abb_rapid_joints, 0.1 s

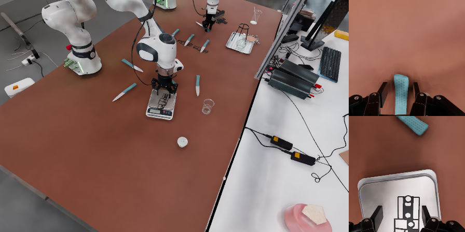R joints -17 22 17 -130 -10 150 -95, 535 -518 55, -1 1 -100, 98 21 0, 66. L joints -12 22 -8 -136 27 157 -17, 468 372 14, 5 11 -99, -43 -89 -12, 46. Camera 866 -1163 848, -21 55 -81, 88 46 8
T_ROB_R: MoveAbsJ [-17.1,21.8,17.1,-130.0,-9.7,149.9,-94.9], vmax, fine, tool0;
T_ROB_R: g_MoveTo 66.2;
T_ROB_L: MoveAbsJ [-11.7,22.0,-7.5,-136.3,26.7,156.7,-17.2], vmax, fine, tool0;
T_ROB_L: g_MoveTo 45.7;

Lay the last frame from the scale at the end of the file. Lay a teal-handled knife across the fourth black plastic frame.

T_ROB_R: MoveAbsJ [-15.6,23.4,15.9,-128.4,-11.6,149.8,-92.4], vmax, fine, tool0;
T_ROB_R: g_MoveTo 66.1;
T_ROB_L: g_MoveTo 46.0;
